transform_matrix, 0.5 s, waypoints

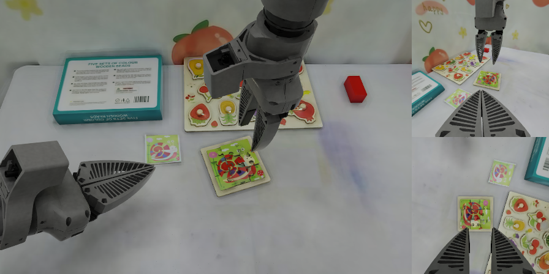R 584 -64 82, 0 3 -100, 96 28 1, 48. L 503 115 99, 47 -74 -48, -84 -54 0, 0. Camera 256 45 584, 54 -5 -84, -4 -100 3
right matrix: -0.280 0.960 0.004 0.584 0.960 0.279 0.026 -0.064 0.024 0.012 -1.000 0.082; gripper: 0.048
left matrix: 0.259 -0.841 0.474 0.503 -0.406 -0.541 -0.737 0.115 0.877 -0.001 -0.481 0.099; gripper: 0.000

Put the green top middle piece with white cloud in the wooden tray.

right matrix: -0.276 0.961 0.000 0.578 0.961 0.276 0.012 -0.076 0.012 0.004 -1.000 0.084; gripper: 0.050
left matrix: 0.260 -0.841 0.475 0.503 -0.406 -0.541 -0.736 0.115 0.876 -0.002 -0.482 0.099
